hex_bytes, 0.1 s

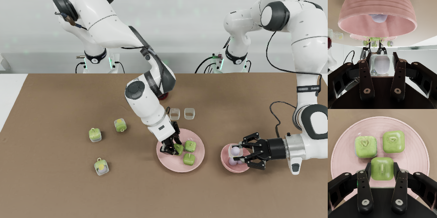R 75 835 419, 45 88 -13, -31 2 -95, 45. L 286 770 369, -91 40 7, -8 0 -100, 44. Camera 880, 2 81 59, 100 -2 0

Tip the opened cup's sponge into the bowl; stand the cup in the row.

7FC7FF8068117FF7FCC6A80180A7F87FD80187CC55
